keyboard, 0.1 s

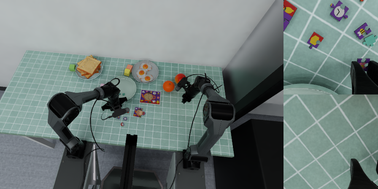R 285 941 472, -11 99 10, 66 0 75, 29. L -134 940 396, 0 100 0, -90 0 -43, 14. Camera 979, 2 89 46, 100 -2 0

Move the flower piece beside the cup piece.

L> d8 r2 s8 e1 x2
